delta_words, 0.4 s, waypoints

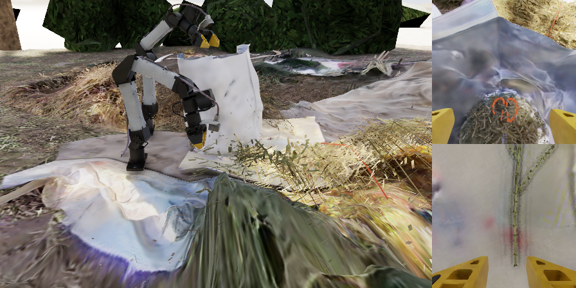R -56 512 1650, 27 96 -5, -18 0 -98, 29. L -17 151 2065, 73 47 -49, -56 0 -83, 75. Camera 628, 0 29 96, 100 -1 0

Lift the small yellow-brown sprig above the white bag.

R left 1 down 7 near 3 tipaway 0 L left 5 up 7 away 2 tipnear 1 tipright 1 open 1
